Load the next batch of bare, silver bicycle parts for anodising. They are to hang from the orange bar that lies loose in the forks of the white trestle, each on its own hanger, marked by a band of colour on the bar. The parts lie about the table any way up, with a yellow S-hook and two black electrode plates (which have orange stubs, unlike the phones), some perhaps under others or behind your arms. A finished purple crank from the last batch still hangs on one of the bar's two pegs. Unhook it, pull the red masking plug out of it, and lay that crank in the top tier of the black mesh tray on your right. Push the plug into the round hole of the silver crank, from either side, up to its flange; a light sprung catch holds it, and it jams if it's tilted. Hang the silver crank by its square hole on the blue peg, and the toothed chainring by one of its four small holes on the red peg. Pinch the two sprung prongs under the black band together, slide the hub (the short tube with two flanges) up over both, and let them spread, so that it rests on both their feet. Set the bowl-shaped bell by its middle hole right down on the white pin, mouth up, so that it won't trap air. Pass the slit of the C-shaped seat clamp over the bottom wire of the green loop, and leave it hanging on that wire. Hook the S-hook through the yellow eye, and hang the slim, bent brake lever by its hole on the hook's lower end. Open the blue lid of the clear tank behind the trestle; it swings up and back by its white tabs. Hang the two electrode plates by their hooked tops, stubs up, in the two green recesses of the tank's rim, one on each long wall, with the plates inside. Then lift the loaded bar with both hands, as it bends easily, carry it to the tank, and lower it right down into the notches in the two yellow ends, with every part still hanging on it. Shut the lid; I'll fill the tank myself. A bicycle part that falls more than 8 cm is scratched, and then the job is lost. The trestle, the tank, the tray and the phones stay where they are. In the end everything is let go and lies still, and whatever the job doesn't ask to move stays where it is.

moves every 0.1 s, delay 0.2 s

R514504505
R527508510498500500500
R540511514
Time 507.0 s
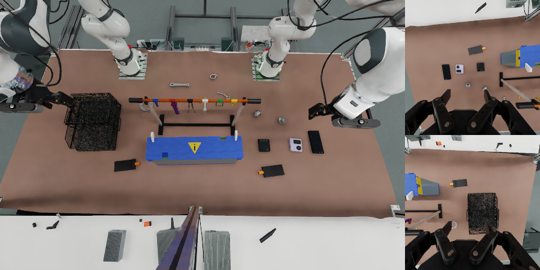C572 R351654331497600502400497504088e363591449 L620656314504600503401504512087e624594431

R535508514497501500500
R538505519496502500500
R538503521495502500500
R542504524495502500500
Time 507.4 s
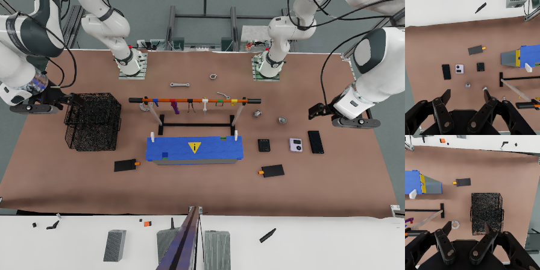C572 R361658332497600502400497502088e364590452 L620656314504600503401504512087e624594431

R534502521495502499500
R535503522495502499500
R537503521494502499500
R543504522494503499500
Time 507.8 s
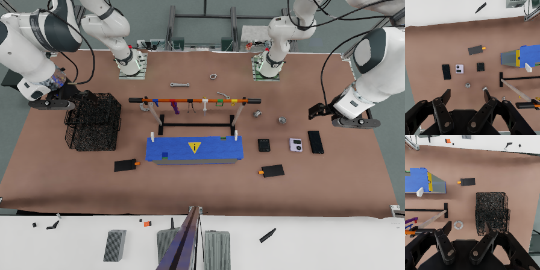C572 R372660336496600499400496501088e366589457 L620656314504600503401504512087e624594431

R536503520495502498500
R537502521495502498500
R538502521494502498500
R543502521493503498500
